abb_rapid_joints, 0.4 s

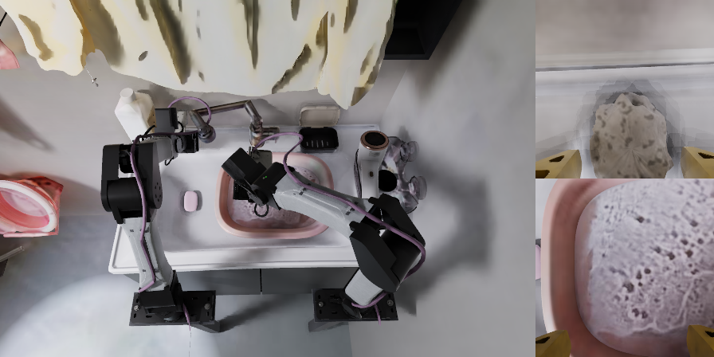R joints 48 94 66 -39 16 47, 283 19 117, 46 10 -88, -1 -99 -12, 63. L joints 3 122 72 -1 3 3, 511 253 14, 62 -1 -78, -1 -100 1, 54. Camera -106 3 907, 47 -2 -88, -2 -100 1
T_ROB_R: MoveAbsJ [48.3,93.8,66.1,-38.6,16.1,47.3], vmax, fine, tool0;
T_ROB_R: g_MoveTo 63.3;
T_ROB_L: MoveAbsJ [3.3,122.3,71.9,-1.2,2.8,2.6], vmax, fine, tool0;
T_ROB_L: g_MoveTo 54.5;

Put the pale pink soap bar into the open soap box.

T_ROB_R: g_MoveTo 63.4;
T_ROB_L: MoveAbsJ [4.0,109.8,63.3,-5.1,3.3,3.1], vmax, fine, tool0;
T_ROB_L: g_MoveTo 54.8;
